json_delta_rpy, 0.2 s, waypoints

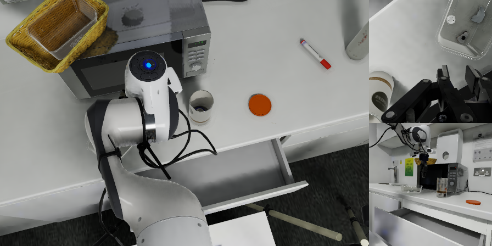R 501 32 144, 13 13 -98, 53 83 18, 30. Camera 140 -8 1050, 31 -7 -95, -22 -97 0

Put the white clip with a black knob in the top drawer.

{"arm": {"position": {"x": -4.9, "y": 25.3, "z": -24.1}, "rotation": {"roll": 2.2, "pitch": -0.2, "yaw": -13.5}}}
